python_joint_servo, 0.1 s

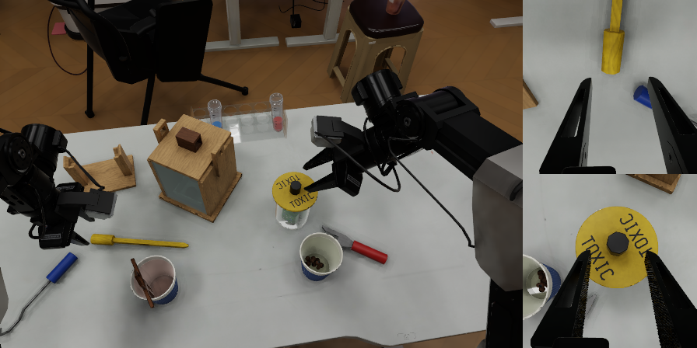R joints 13 125 -110 55 38 -59, 396 -129 158, 13 70 -70, 98 -18 0, 42. L joints -2 132 -116 71 -6 95, 397 297 75, 2 -15 -99, -99 13 -4, 42. Camera 74 13 688, 54 -9 -84, -16 -99 0
right.servo_j([0.235, 2.178, -1.927, 0.963, 0.668, -1.027])
right.gripper.move(0.042)
left.servo_j([-0.034, 2.309, -2.017, 1.246, -0.108, 1.653])
left.gripper.move(0.042)

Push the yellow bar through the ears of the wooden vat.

left.servo_j([-0.048, 2.338, -2.044, 1.256, -0.075, 1.684])
